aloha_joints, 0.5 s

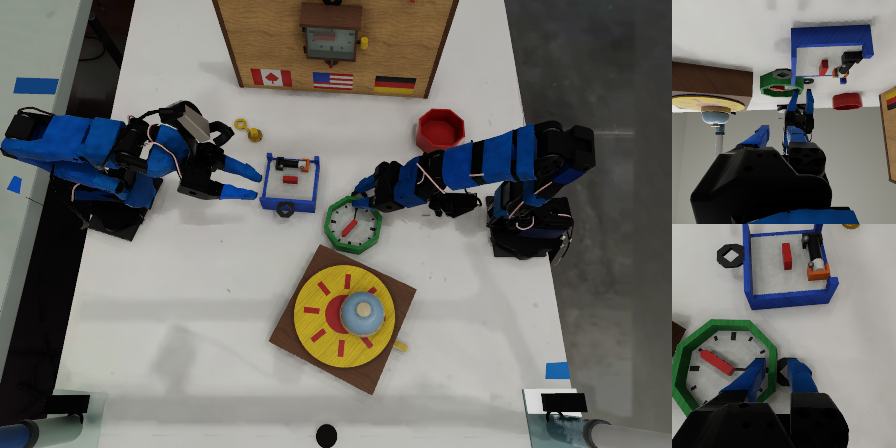R joints 10 -9 51 9 -88, 33 -66 32, 7 64 -77, 99 -11 0, 18. L joints -10 -60 65 25 92, -4 91 120, -5 -87 -49, 100 -6 1, 18. Camera -258 -45 623, 37 2 -93, 7 -100 0
[-0.176, -1.050, 1.128, 0.432, 1.610, 0.16, 0.179, -0.158, 0.884, 0.154, -1.529, 0.16]

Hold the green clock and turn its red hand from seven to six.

[-0.176, -1.050, 1.128, 0.432, 1.610, 0.16, 0.087, -0.158, 0.524, 0.781, -1.027, 0.53]
